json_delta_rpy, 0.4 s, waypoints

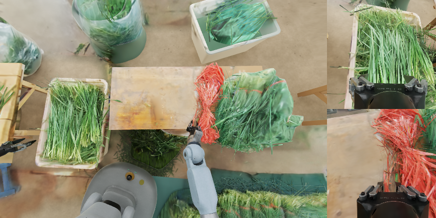R 686 -304 497, 64 4 -77, 7 -100 1, 26. L 226 597 594, 46 -11 -88, 24 -94 24, 89. Camera 544 -134 1495, 15 5 -99, 35 -94 0

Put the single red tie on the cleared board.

{"right": {"position": {"x": 9.5, "y": 0.8, "z": -11.4}, "rotation": {"roll": -0.2, "pitch": 0.1, "yaw": 0.1}}, "left": {"position": {"x": 0.1, "y": 0.3, "z": 0.1}, "grip": 0.87}}
